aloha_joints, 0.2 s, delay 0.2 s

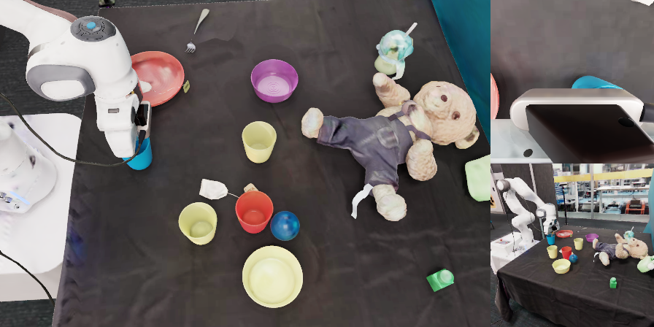R joints -1 -31 5 -169 -6 140 53, 320 5 75, 0 -12 -99, 1 -99 12, 4. Camera 542 -483 851, 3 45 -89, 100 -6 0
[-0.019, -0.536, 0.084, -2.941, -0.111, 2.448, 0.925, 0.05]

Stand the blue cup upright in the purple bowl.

[-0.005, -0.654, 0.075, -2.893, -0.093, 2.283, 0.901, 0.00]
